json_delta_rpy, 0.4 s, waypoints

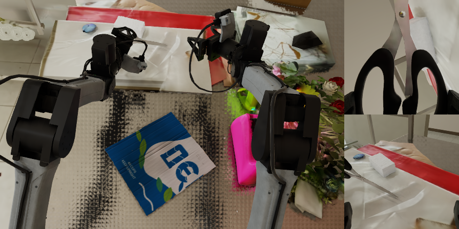R 645 -157 180, 76 61 -21, 63 -78 -1, 98. L 669 98 113, 97 -16 -20, -13 37 -92, 85. Camera 10 -3 714, 53 -9 -84, -1 -100 9

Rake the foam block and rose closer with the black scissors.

{"right": {"position": {"x": -0.1, "y": 0.0, "z": 0.2}, "rotation": {"roll": -0.1, "pitch": 0.0, "yaw": 0.0}}, "left": {"position": {"x": -32.3, "y": -18.2, "z": 0.6}, "rotation": {"roll": 0.5, "pitch": -0.1, "yaw": -1.4}, "grip": 0.44}}
